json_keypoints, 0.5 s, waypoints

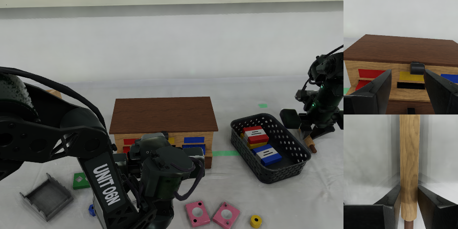R 455 -390 14, 10 0 -99, -6 -100 0, 20. L 332 40 128, 99 -1 -15, 0 -100 6, 37. Camera -105 30 561, 78 -4 -62, -5 -100 0
{"right": {"points": [443.1, -390.1, 133.3, 456.5, -370.7, 14.0, 454.3, -410.2, 13.9]}, "left": {"points": [213.3, 40.9, 146.6, 331.9, 11.1, 130.1, 331.9, 68.3, 126.5]}}

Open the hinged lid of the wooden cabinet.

{"right": {"points": [443.4, -390.2, 133.3, 456.2, -376.3, 14.0, 454.4, -405.1, 13.9]}, "left": {"points": [211.8, 24.4, 137.9, 329.7, -8.2, 120.8, 331.4, 50.3, 121.5]}}
